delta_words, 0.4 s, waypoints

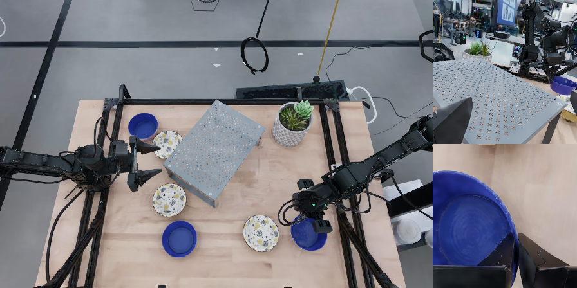R 276 963 180, -27 92 -28, -14 25 96, 3. L -195 819 326, 99 1 15, 15 -22 -96, 81. Camera 1033, -1 91 42, 100 1 0

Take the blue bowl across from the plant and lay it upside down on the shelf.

R left 50 up 76 away 60 tipaway 2 cw 8 tipleft 23 close 3 L right 73 up 44 away 1 tipaway 6 ccw 9
